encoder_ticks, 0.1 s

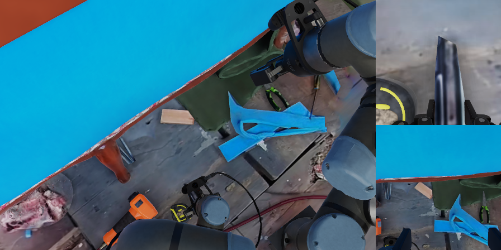R joints -74 -55 -112 -78 83 15, 374 -368 626, 46 -1 -89, -1 -100 0, 87. L joints -137 -142 -121 3 99 -41, 295 -144 16, 26 -3 -97, -10 -99 1, 36. Camera 153 0 1268, 30 -21 -93, -57 -82 0
1210,1426,776,1159,2996,2221,87,489,437,671,2078,3176,1585,36

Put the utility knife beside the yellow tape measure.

1210,1426,776,1159,2996,2221,87,489,437,671,2078,3176,1585,5
